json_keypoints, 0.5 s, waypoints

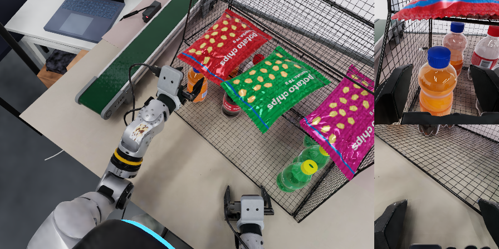R 301 -75 18, 80 48 -35, 55 -83 12, 82. L 433 193 166, 99 3 -11, 3 -100 2, 61. Camera 103 -24 684, 36 25 -90, 57 -82 0
{"right": {"points": [204.5, -132.7, 60.0, 272.7, -32.6, 11.7, 328.7, -116.5, 23.8]}, "left": {"points": [313.8, 190.0, 179.6, 434.1, 152.9, 167.0, 431.8, 233.5, 165.5]}}

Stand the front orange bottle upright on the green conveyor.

{"left": {"points": [356.6, 191.2, 172.8, 476.8, 156.6, 159.6, 474.7, 232.2, 158.9]}}
